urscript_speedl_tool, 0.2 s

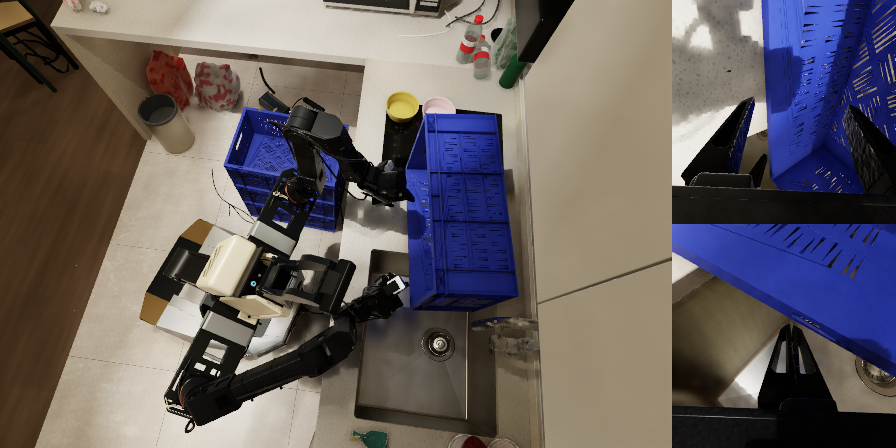R 218 1192 255, 81 39 44, 48 0 -88, 0. L 201 1069 484, 63 78 1, 78 -63 -4, 69. Camera 1181, 0 93 36, 100 0 0

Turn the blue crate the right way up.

speedl(in_tool([0.021, 0.001, 0.110, 0.00, 0.00, 0.00]), a=5) # right
rq_move(255) # right
speedl(in_tool([-0.043, -0.003, 0.031, -0.09, 0.00, -0.01]), a=5) # left
rq_move(66) # left
